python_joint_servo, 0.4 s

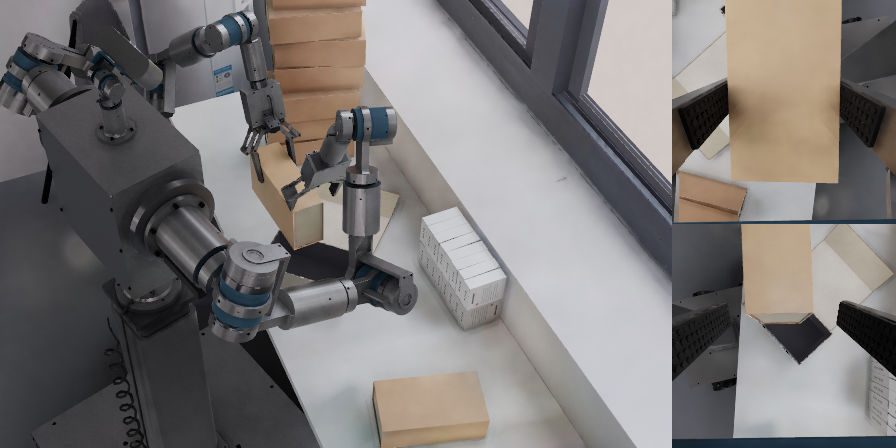R joints 158 -86 -110 -95 64 131 -15, 366 -82 295, 8 40 -91, 98 -21 -1, 91. L joints -138 -89 141 -106 -58 110 21, 390 74 241, -7 -34 -94, -98 18 1, 74. Camera -545 -1304 1840, 43 53 -73, 78 -63 0
right.servo_j([2.762, -1.505, -1.912, -1.662, 1.123, 2.290, -0.261])
right.gripper.move(0.091)
left.servo_j([-2.407, -1.555, 2.466, -1.850, -1.009, 1.927, 0.363])
left.gripper.move(0.074)

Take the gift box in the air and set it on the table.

right.servo_j([2.741, -1.512, -1.840, -1.799, 1.015, 2.317, -0.050])
right.gripper.move(0.093)
left.servo_j([-2.407, -1.556, 2.460, -1.851, -1.008, 1.921, 0.363])
left.gripper.move(0.033)
